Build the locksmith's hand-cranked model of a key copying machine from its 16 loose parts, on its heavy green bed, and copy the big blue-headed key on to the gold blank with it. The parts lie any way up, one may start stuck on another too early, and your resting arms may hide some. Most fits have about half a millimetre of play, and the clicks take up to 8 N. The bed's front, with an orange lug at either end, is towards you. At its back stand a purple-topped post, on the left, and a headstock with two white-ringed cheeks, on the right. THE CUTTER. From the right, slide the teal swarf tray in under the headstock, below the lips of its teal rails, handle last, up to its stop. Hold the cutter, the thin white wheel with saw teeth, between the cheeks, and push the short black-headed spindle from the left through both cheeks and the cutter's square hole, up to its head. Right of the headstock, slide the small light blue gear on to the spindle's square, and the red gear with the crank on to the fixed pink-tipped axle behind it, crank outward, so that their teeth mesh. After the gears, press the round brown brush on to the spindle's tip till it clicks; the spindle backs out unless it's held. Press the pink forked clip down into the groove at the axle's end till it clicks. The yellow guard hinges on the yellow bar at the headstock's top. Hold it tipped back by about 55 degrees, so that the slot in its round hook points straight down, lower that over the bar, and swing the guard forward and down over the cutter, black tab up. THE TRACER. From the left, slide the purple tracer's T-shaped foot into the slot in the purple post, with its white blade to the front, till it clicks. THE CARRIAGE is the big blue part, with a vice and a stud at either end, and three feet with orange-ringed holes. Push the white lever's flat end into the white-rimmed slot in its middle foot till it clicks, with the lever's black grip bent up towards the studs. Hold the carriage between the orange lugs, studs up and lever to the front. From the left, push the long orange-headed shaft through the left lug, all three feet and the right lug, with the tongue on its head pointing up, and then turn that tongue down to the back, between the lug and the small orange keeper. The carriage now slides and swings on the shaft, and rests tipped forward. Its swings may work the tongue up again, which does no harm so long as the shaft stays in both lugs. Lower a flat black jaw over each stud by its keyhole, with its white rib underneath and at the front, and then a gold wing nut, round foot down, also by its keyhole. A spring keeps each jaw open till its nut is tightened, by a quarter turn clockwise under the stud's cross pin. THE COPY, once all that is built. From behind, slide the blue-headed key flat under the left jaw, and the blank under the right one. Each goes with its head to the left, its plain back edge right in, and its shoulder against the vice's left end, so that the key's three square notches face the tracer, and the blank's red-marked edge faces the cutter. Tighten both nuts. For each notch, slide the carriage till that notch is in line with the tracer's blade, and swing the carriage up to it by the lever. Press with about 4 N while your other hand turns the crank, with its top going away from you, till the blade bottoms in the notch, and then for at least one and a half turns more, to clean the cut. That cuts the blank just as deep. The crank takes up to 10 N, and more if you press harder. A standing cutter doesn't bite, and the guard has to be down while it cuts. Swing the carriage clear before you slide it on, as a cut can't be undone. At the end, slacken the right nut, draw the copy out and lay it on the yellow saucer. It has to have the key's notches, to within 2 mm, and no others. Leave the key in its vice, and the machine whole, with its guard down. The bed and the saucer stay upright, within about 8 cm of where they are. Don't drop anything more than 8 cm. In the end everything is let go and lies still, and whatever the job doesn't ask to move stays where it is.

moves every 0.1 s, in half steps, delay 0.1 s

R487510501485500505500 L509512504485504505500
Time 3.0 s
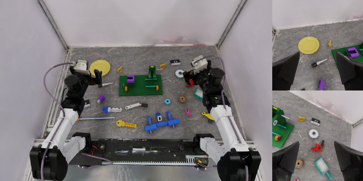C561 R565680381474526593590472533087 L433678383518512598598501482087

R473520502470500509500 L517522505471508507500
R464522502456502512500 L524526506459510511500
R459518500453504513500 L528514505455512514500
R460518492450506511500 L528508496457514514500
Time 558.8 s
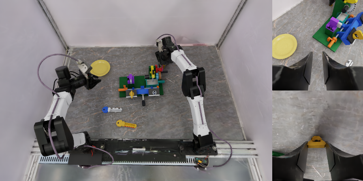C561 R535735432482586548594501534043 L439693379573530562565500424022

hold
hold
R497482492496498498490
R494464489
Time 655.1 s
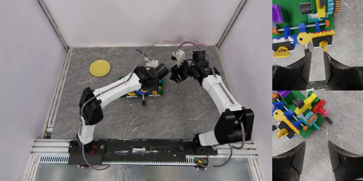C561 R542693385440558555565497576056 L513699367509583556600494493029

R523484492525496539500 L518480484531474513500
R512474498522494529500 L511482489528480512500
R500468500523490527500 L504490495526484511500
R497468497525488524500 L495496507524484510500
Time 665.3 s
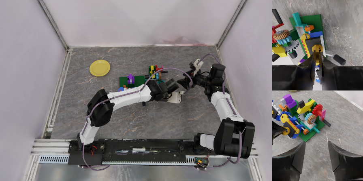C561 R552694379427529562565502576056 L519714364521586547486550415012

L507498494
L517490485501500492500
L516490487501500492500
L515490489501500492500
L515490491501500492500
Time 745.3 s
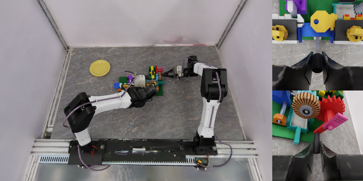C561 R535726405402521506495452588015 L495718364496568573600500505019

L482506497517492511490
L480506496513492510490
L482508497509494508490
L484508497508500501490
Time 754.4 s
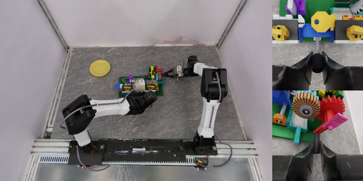C561 R535726405402521506495452588015 L495719363499558581600497503019

L476494505491498507490
L475494502493498506490
L476496501495498507490
L476498501497498507490
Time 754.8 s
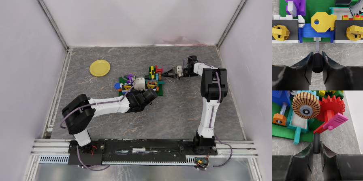C561 R535726405402521506495452588015 L495718364499561579600497503019

L476498501497498507490
L476498501497498507490
L476498501497498507490
L476498501497498507490
L476498501497498507490
L476500501497498507490
L476498501497498507490
L476498501497498507490
L476500501497498507490
L481500498507496509490
L484502496516492513490
L483504495515488515490
L481506494515486517490
L476506494509488515490
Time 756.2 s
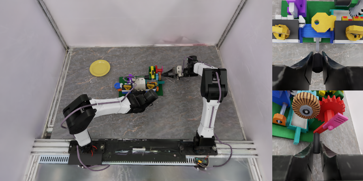C561 R535726405402521506495452588015 L495718364497558582600498505019

L473506497503490512490
L468506497502492510490
L467506497502492510490
L464506498502494512490
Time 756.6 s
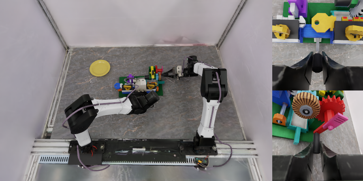C561 R535726405402521506495452588015 L495718364495556583600500506019

L462506497502494512490
L460506496502494512490
L458506497502494512490
L458506495502494512490
L458506495502494510490
L465506496501496509490
L470506498499500506490
L473506497499500506490
L479504498498504504490
L485504500497506501490
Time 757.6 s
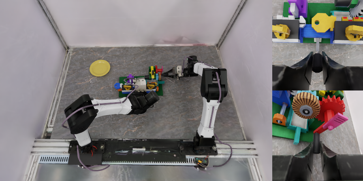C561 R535726405402521506495452588015 L495718364495556583600499506019

L485504500497506501490
L484506497497504503490
L484506496
L484508496
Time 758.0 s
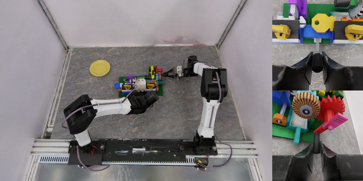C561 R535726405402521506495452588015 L495717364496555583600499505019

L484508496
L484508496
L484508496
L484508496
L484508496
L484508496
L484508496
L484508496
L484508496
L485512494490506504490
L485518489482508506490
L484524487474508504490
L484532482467506506490
L483536480460506507490
L482540477457504508490
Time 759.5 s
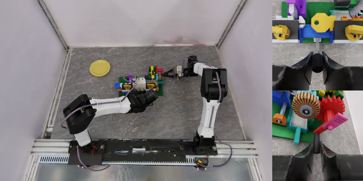C561 R535726405402521506495452588015 L495717364498559580600499504019

L482540475455502509490
L480540474455502509490
L481542472455502509490
L479542472455502509490
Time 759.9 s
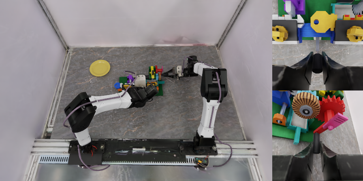C561 R535726405402521506495452588015 L495718365497570572600499504019

L479542472454500511490
L480542470452500510490
L476542470452500510490
L474540469454500511490
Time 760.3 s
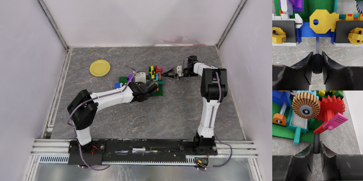C561 R535726405402521506495452588015 L495718365497579561600501505020

L469536471459498511490
L463532474465498511490
L458530476470498513490
L462530477475500513490
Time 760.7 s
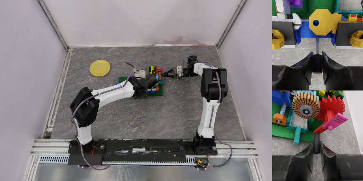C561 R535726405402521506495452588015 L495719365497586551600500505020

L464528478481500514490
L468528478483506510490
L474528478485510505490
L473528478485510505490
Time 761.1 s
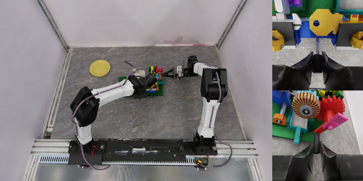C561 R535726405402521506495452588015 L495719365498587549600499505019

L474528478487508505490
L474526478489508506490
L474526478488506508490
L474526480490506509490
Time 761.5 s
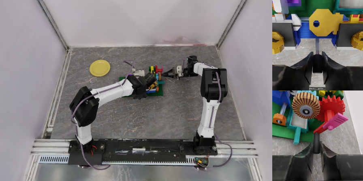C561 R535726405402521506495452588015 L495719364500588547600498504019

L474526480490506509490
L474526480490506509490
L474524480490506509490
L474526480490506509490
L474526480490506509490
L474524480490506509490
L474524480490506509490
L474526480490506509490
L500500500500500500490
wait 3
L501504498509502504490
L503506499521502507490
L500512496529502508490
L499516493536502507490
L496516494535500504490
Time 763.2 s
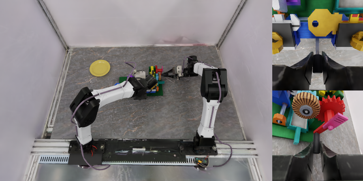C561 R535726405402521506495452588015 L496720364498585552600500503019

L495516496536498502490
L493516495533498503490
L493516497533498503490
L491514496532498503490
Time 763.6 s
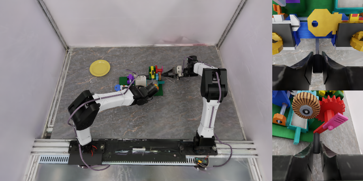C561 R535726405402521506495452588015 L496723362498577564600501503019

L490512498530498502490
L490510498529500499490
L490510498526500500490
L488508497526500500490
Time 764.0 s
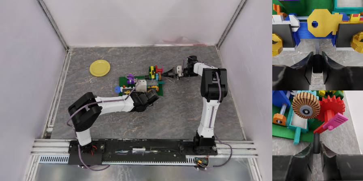C561 R535726405402521506495452588015 L496726361498569573600501503019

L486506496523500501490
L486502496520502504490
L486498496514502504490
L486496498509502504490
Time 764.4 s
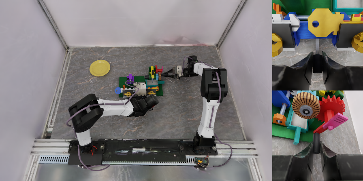C561 R535726405402521506495452588015 L496728361498562578600499503019

L486496498507502505490
L486496498507500505490
L486496498507500505490
L486496498505500504490
L484496497505500504490
L486496498507502505490
L486496498507502505490
L484496497505502504490
L486496498505500504490
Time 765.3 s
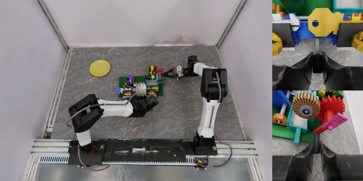C561 R535726405402521506495452588015 L496728361499561579600499503019

L486496498505500504490
L486496498505500504490
L487498499503500503525
L488498502501500503525
L491500501499500502523
L485514485492504509500
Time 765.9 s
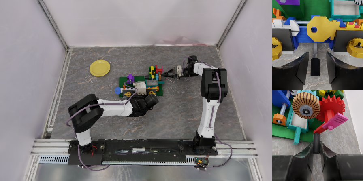C561 R535726405402521506495452588015 L497726363500558581600494505042

L484522471483506515500
L484526467479506515500
L484528465476506516500
L482534460471508516500
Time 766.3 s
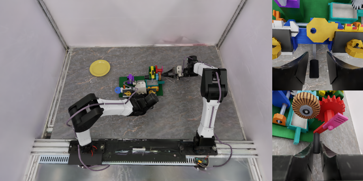C561 R535726405402521506495452588015 L498725364500558581600493505043

L479538456469508517500
L477538458471508518500
L476536459473506517500
L476536459477508518500
